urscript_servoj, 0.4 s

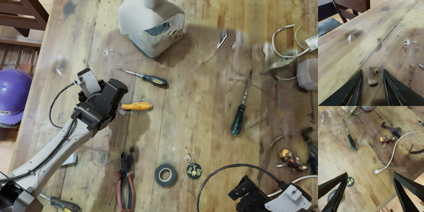R joints -35 83 68 -38 0 0, 313 -452 187, 48 -34 -81, -58 -82 0, 97. L joints -27 156 129 -37 -46 -55, 585 75 14, 60 50 -62, 64 -77 0, 46. Camera 385 -163 744, 21 -1 -98, 11 -99 4
servoj([-0.6137, 1.4549, 1.1784, -0.6711, -0.0025, 0.0003]) # right
rq_move(2) # right
servoj([-0.4626, 2.7165, 2.2550, -0.6386, -0.8038, -0.9549]) # left
rq_move(137) # left

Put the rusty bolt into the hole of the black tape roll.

servoj([-0.6126, 1.4815, 1.1786, -0.6763, -0.0002, -0.0001]) # right
rq_move(1) # right
rq_move(139) # left
